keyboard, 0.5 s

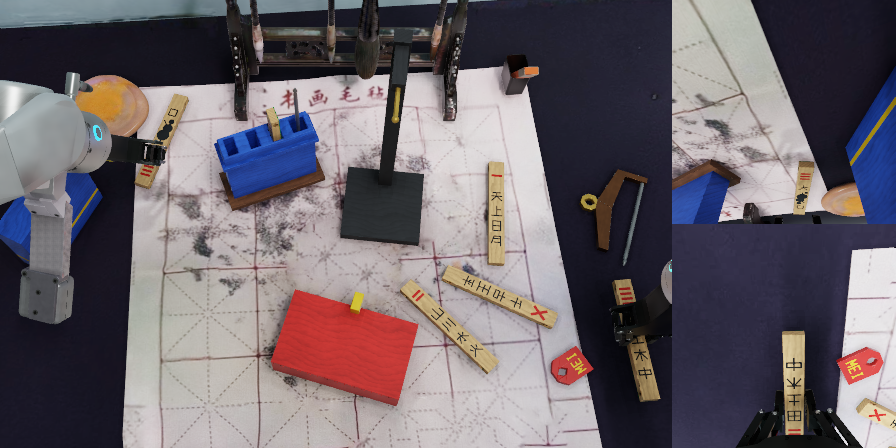R 316 777 225, 1 100 0, -100 1 -7, 18. L -216 738 423, 13 88 45, -98 5 18, 28. Camera 808, 0 91 41, 100 0 0

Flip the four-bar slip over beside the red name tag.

R> x18 L> a9 f7 w10 i3 e5 j2
